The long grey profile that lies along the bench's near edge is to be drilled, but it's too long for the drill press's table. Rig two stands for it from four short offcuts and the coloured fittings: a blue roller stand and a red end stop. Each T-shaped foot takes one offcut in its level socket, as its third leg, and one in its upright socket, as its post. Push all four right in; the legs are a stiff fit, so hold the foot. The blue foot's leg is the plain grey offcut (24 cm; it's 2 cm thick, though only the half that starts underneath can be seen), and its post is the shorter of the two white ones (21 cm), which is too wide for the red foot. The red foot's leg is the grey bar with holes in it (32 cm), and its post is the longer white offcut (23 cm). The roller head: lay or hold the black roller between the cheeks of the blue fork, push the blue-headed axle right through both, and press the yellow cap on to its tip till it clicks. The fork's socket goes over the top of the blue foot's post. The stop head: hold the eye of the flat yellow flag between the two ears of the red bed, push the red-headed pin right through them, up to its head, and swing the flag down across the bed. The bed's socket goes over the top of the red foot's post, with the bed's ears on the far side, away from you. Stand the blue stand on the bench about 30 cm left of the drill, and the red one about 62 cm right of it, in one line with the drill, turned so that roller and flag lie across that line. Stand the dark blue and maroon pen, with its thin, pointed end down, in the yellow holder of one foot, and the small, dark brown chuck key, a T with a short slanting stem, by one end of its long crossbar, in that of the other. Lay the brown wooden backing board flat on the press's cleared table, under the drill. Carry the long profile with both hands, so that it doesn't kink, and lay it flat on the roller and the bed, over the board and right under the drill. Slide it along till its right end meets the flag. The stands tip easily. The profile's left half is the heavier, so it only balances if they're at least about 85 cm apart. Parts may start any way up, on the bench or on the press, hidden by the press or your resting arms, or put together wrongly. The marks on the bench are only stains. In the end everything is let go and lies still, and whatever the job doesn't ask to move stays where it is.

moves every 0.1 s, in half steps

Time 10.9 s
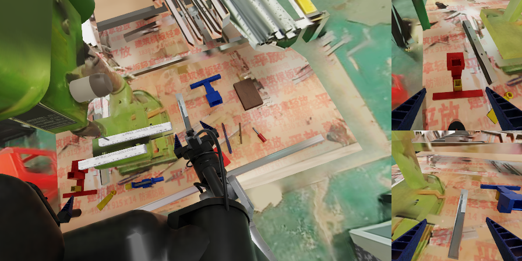C572 R468688309456532584588500547104e527634196 L353685245497558582600497507103e359602136

R510500507 L496506500497516503500
R521502516500502500500 L491512500493532506500
R528502521498504499500 L487516501492536507500
R528502521498504499500 L487518499492536507500
R529502519500504500500 L487518499490536507500
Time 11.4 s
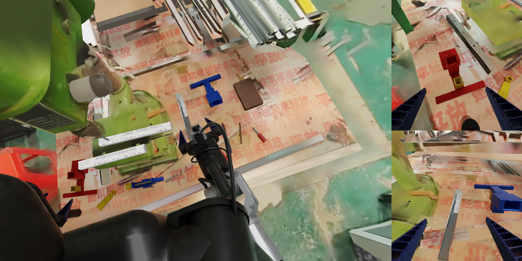C572 R474689313458533585589500545104e529634198 L351688245516562577598501478103e340591150

R529504519500504500500 L485516500490536507500
R528504521498504499500 L485516500492536507500
R528502521 L485518500492536507500
R529502519501504498500 L485516500492536507500
R529502519 L482514501492538507500
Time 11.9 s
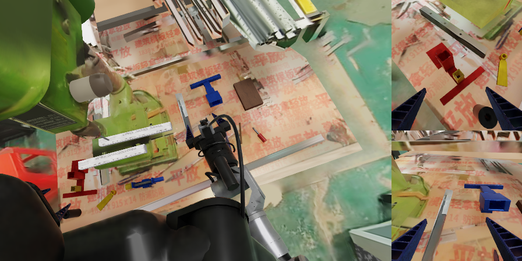C572 R480689318461533586591500542104e532634202 L349692245537569563585503447103e327582172

R526502520498504499500 L482514501492536507500
R528502521 L481514503494536508500
R526502520500504500500 L482514505494536508500
R529502519 L482514505494536508500
R526502520500504500500 L482512505494536508500
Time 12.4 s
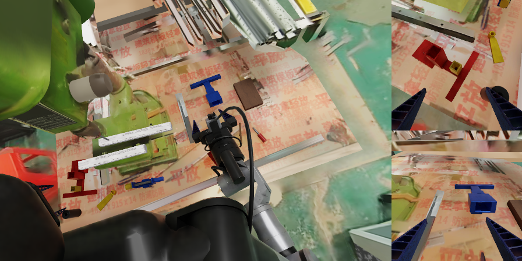C572 R487690323463534587592500539104e535634205 L345695244550575542561503421103e325585182

R528502521498504499500 L482514505495534506500
R529502519498504499480 L484514506493534506500
R530502520498504499480 L484514506492536507500
R517502512500502500489 L488506508498520505500
R515502511500502500500 L490506507498516504500
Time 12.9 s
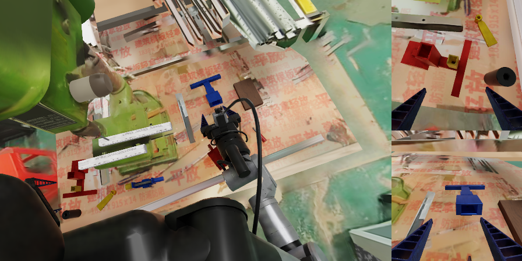C572 R493690327465535587593500537084e537634209 L342698245556580523537501407103e324590190

R517502512 L490510498496522505500
R518502513499502497500 L491508505496522505500
R512500508 L494504504497512503500
R508500506500502500500 L496502505499508502460
R509500509 L494504499499510502460
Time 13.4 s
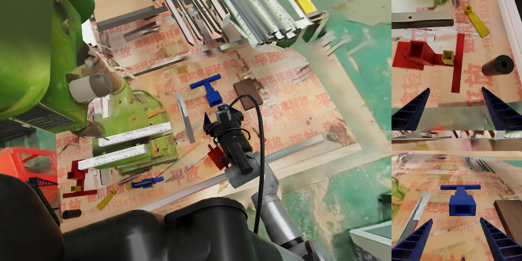C572 R495691329467536587593500536084e538634210 L341700245556582513523499403081e325593195

R511502509 L495506502497512501460
R510500507 L495506502497512501471
R510500507500502500500 L496504505499512502484
R510500507 L495504502498512504494
R506500505 L497502501499506502500
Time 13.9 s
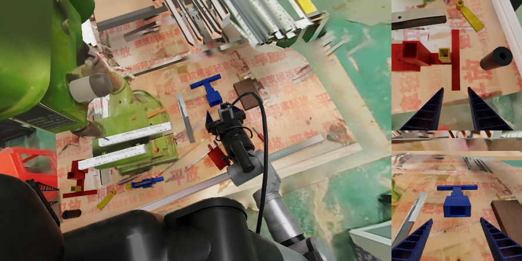C572 R497691330468536588594500535084e539633211 L340701245556583506513498401043e325596199

R504500502
hold
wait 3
L513516501
L523532502
R494506519 L527536499
